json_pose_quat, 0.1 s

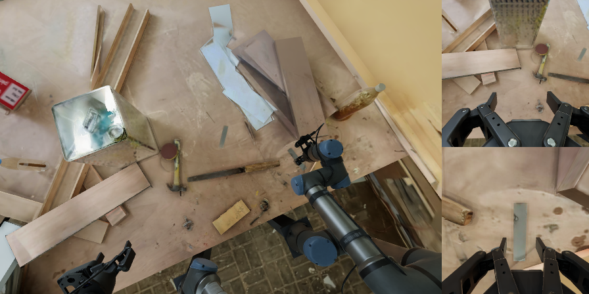R 383 -487 51, 0 0 -100, 20 -98 0, 53. L 380 364 415, 48 -2 -88, -2 -100 1, 88. Camera 439 -38 1083, 17 -7 -98, -40 -92 0
{"right": {"position": [0.383, -0.487, 0.051], "rotation": [0.002, 0.995, 0.100, 0.002], "gripper": 0.053}, "left": {"position": [0.380, 0.364, 0.415], "rotation": [0.008, 0.969, -0.007, 0.249], "gripper": 0.088}}

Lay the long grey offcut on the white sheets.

{"right": {"position": [0.383, -0.487, 0.021], "rotation": [-0.001, 0.995, 0.096, -0.003]}}
